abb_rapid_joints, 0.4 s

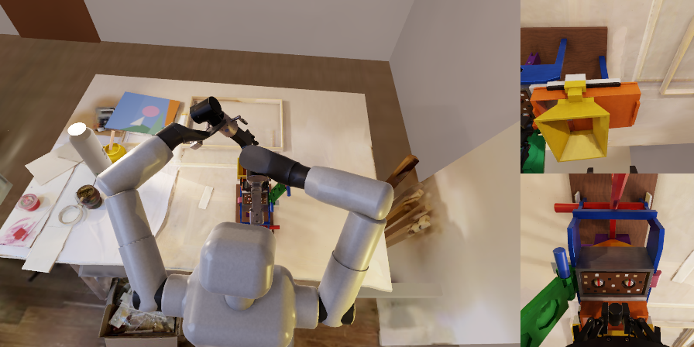R joints 143 12 -124 -97 24 -27 60, 395 -6 196, 26 3 -96, -10 100 1, 16. L joints -124 23 114 -66 108 -38 62, 518 4 277, 14 -56 -82, 99 13 8, 46. Camera -195 -36 1152, 57 1 -82, 6 -100 3
T_ROB_R: MoveAbsJ [142.8,11.5,-123.7,-96.9,23.8,-26.9,60.2], vmax, fine, tool0;
T_ROB_R: g_MoveTo 15.8;
T_ROB_L: MoveAbsJ [-124.0,23.3,113.5,-65.8,107.8,-38.0,61.8], vmax, fine, tool0;
T_ROB_L: g_MoveTo 46.1;

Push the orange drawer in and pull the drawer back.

T_ROB_R: MoveAbsJ [142.6,10.0,-125.3,-94.2,23.7,-28.8,59.0], vmax, fine, tool0;
T_ROB_R: g_MoveTo 4.4;
T_ROB_L: g_MoveTo 46.6;
